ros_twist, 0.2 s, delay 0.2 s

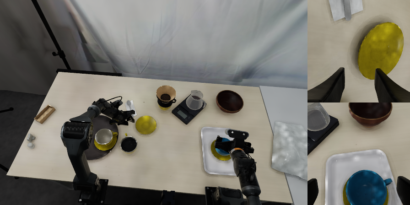R 238 -330 191, 73 -8 -68, -11 -99 0, 99. L 356 178 72, 12 -52 -85, 20 -82 53, 38. Camera -137 15 1023, 56 3 -83, 8 -100 2

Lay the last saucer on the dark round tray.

right_twist: {linear: {x: 0.000, y: 0.000, z: 0.000}, angular: {x: 0.00, y: 0.00, z: 0.00}}
right_gripper: {position: 0.100}
left_twist: {linear: {x: -0.004, y: -0.043, z: -0.094}, angular: {x: 0.00, y: 0.00, z: 0.00}}
left_gripper: {position: 0.025}
